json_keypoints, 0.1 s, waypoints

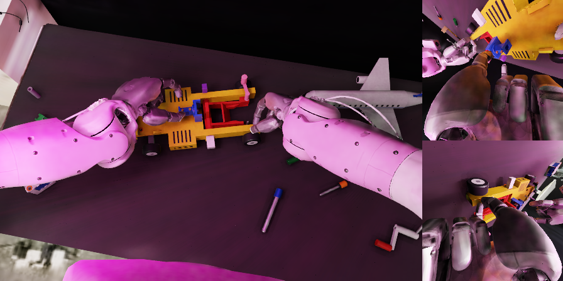R 509 -60 54, -22 40 -89, -90 25 34, 4, tips -41 -90 193, -40 -98 191, -26 -78 97, -6 -81 91, 13 -87 80. L 511 125 107, 16 -54 -82, 93 35 -5, 39, tips -52 74 194, -52 123 195, -28 80 95, -8 83 91, 11 89 80. Camera 220 2 802, 30 5 -95, 16 -99 0
{"right": {"points": [536.3, -108.4, 160.0, 520.3, -62.9, 49.5, 498.6, -56.8, 57.7], "thumb": [-41.2, -89.7, 192.9], "index": [-40.1, -98.1, 191.0], "middle": [-26.1, -78.4, 96.9], "ring": [-6.4, -81.1, 91.3], "little": [12.7, -87.2, 79.9]}, "left": {"points": [491.3, 190.1, 206.1, 538.5, 135.5, 105.8, 483.4, 114.7, 108.5], "thumb": [-52.2, 74.3, 194.1], "index": [-52.2, 122.7, 194.6], "middle": [-27.9, 80.4, 94.6], "ring": [-8.5, 82.8, 90.8], "little": [10.7, 88.9, 80.4]}}

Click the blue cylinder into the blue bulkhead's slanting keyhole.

{"right": {"points": [537.0, -107.9, 179.8, 520.7, -62.8, 69.2, 498.8, -56.6, 77.6], "thumb": [-41.3, -89.5, 193.0]}, "left": {"points": [481.5, 202.4, 220.2, 527.3, 151.7, 117.0, 468.5, 134.7, 117.4], "thumb": [-52.0, 74.7, 194.0], "index": [-52.2, 122.5, 194.6], "middle": [-27.8, 80.4, 94.7], "ring": [-8.5, 82.8, 90.6]}}
